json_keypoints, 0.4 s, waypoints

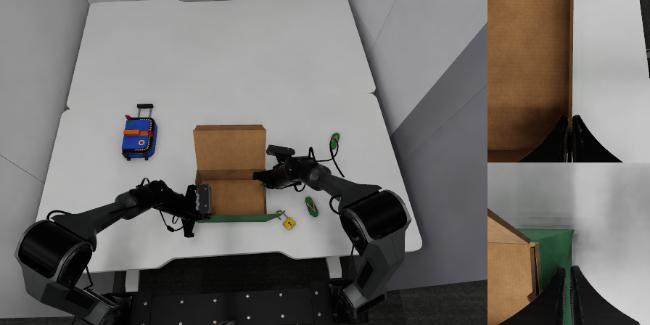R 339 -127 55, 21 28 -94, -6 -95 -29, 2. L 237 67 66, -1 -48 -88, -100 4 0, 3. Camera -21 -36 939, 44 -2 -90, -5 -100 -1
{"right": {"points": [313.4, -160.2, 167.3, 339.3, -116.5, 58.1, 337.9, -137.6, 51.5]}, "left": {"points": [238.4, 125.3, 170.7, 225.4, 67.8, 65.6, 248.0, 66.9, 65.7]}}

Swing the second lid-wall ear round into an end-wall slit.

{"right": {"points": [312.0, -183.4, 186.3, 339.8, -138.3, 78.1, 338.5, -158.9, 71.4]}, "left": {"points": [236.6, 124.6, 166.8, 224.0, 67.2, 61.7, 244.0, 66.5, 61.6]}}
